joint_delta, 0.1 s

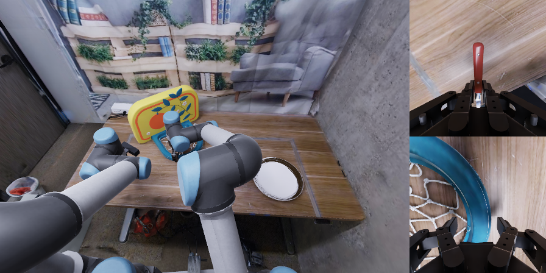R joints -156 -49 82 -123 -90 116, 593 164 39, 0 0 -100, -100 3 0, 64. L joints -182 -90 130 -130 -90 27, 404 367 107, 0 0 -100, -49 -87 0, 13. Camera -54 -15 907, 68 3 -73, 5 -100 0

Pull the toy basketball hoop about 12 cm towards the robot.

R500504504496500500500 L500500500500500500487
